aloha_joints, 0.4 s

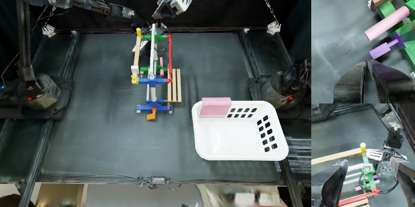R joints -20 -7 9 6 36 -8, 146 1 316, 20 77 -61, 97 -24 0, 59. L joints 38 31 6 -40 46 92, 220 22 16, -25 -46 -85, -88 48 -1, 0. Camera -399 -5 674, 50 2 -87, 1 -100 -2
[0.661, 0.534, 0.104, -0.703, 0.807, 1.605, 0.00, -0.344, -0.130, 0.149, 0.108, 0.621, -0.135, 1.00]

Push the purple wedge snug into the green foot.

[0.647, 0.508, 0.117, -0.708, 0.801, 1.602, 0.00, -0.344, -0.130, 0.149, 0.108, 0.621, -0.135, 1.00]
